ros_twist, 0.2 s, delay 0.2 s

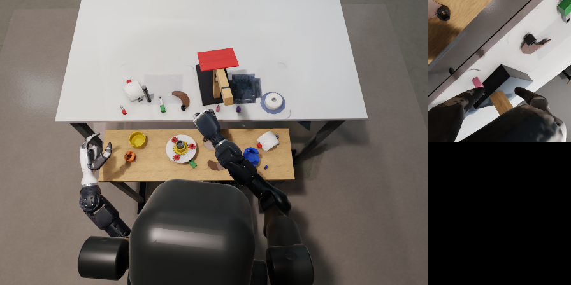R 517 20 87, 76 7 -64, 37 77 52, 38, tips -1 85 170, 6 143 174, -6 102 117, -26 105 118, -44 107 116. L 385 369 143, 78 -59 21, 57 81 15, 45, tips -6 73 182, -5 139 187, 9 98 122, 27 101 123, 45 104 119. Camera 12 -37 1085, 37 1 -93, 4 -100 0

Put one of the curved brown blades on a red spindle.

right_twist: {linear: {x: 0.040, y: 0.122, z: -0.058}, angular: {x: -0.70, y: -0.12, z: 0.09}}
right_gripper: {position: 0.035}
right_thumb: {thumb_x: 0.000, thumb_y: 0.000, thumb_z: 0.000}
right_index: {index_x: 0.000, index_y: 0.000, index_z: 0.000}
right_middle: {middle_x: 0.000, middle_y: 0.000, middle_z: 0.000}
right_ring: {ring_x: 0.000, ring_y: 0.000, ring_z: 0.000}
right_little: {little_x: 0.000, little_y: 0.000, little_z: 0.000}
left_twist: {linear: {x: 0.000, y: 0.000, z: 0.000}, angular: {x: 0.00, y: 0.00, z: 0.00}}
left_gripper: {position: 0.052}
left_thumb: {thumb_x: 0.000, thumb_y: 0.000, thumb_z: 0.000}
left_index: {index_x: 0.000, index_y: 0.000, index_z: 0.000}
left_middle: {middle_x: 0.000, middle_y: 0.000, middle_z: 0.000}
left_ring: {ring_x: 0.000, ring_y: 0.000, ring_z: 0.000}
left_little: {little_x: 0.000, little_y: 0.000, little_z: 0.000}
